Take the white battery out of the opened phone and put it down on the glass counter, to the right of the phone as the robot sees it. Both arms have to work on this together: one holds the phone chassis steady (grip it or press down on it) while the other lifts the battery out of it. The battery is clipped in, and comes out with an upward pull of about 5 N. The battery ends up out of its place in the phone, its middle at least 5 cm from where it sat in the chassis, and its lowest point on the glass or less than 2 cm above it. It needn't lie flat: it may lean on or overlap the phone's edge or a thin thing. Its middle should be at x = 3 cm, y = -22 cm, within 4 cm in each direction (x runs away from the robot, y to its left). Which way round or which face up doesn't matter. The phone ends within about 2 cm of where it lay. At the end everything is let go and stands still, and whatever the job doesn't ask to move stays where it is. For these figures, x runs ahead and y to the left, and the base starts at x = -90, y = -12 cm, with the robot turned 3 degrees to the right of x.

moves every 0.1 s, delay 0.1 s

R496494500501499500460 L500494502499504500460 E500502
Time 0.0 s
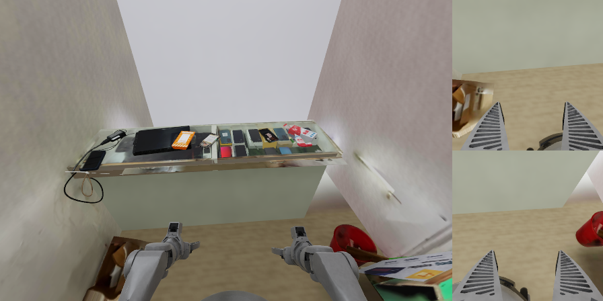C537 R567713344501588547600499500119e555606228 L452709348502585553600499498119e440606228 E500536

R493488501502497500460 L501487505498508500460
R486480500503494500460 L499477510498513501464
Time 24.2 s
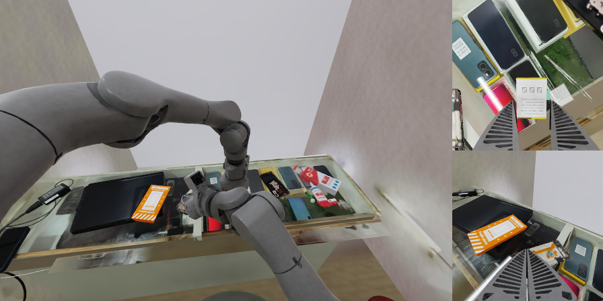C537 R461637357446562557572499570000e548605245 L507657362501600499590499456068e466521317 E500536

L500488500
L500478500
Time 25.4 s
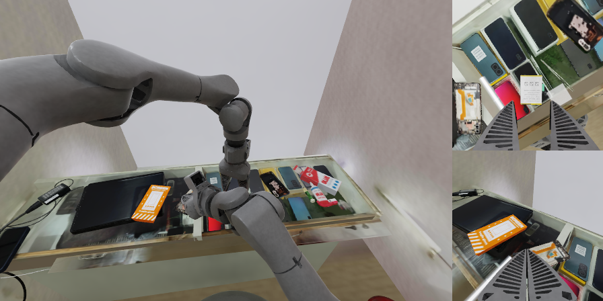C537 R461637357446562557572499570000e548605245 L507640362501600500590499456068e461511317 E500536

hold
hold
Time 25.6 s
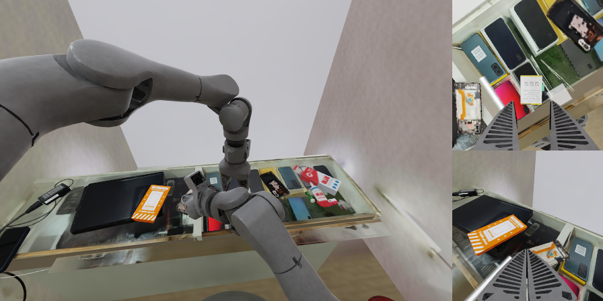C537 R461637357446562557572499570000e548605245 L507640362501600500590499457068e461511317 E500536

hold
hold
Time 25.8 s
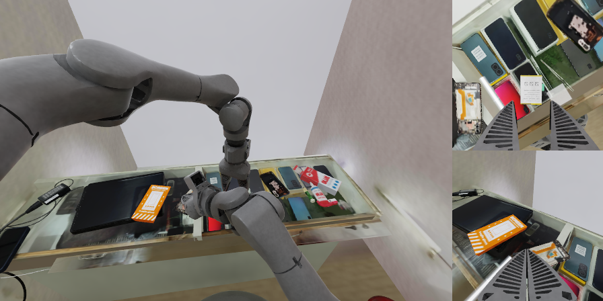C537 R461637357446562557572499570000e548605245 L507640362501600500590499457068e461511317 E500536

hold
hold
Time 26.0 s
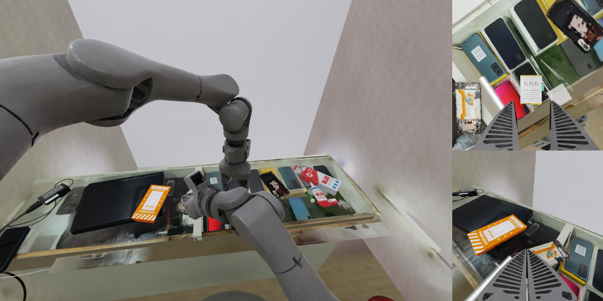C537 R461637357446562557572499570000e548605245 L507640362501600499590499456068e461511317 E500536

hold
hold
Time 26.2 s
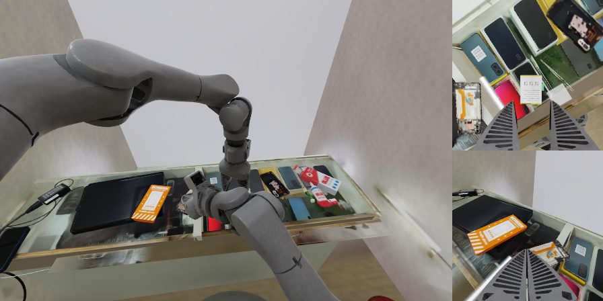C537 R461637357446562557572499570000e548605245 L507640362501600499590499456068e461511317 E500536

hold
hold
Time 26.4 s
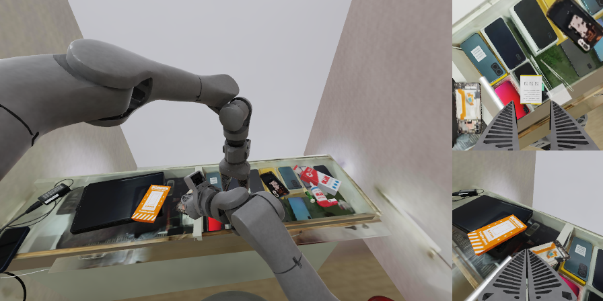C537 R461637357446562557572499570000e548605245 L507640362501600499590499456068e461511317 E500536

done
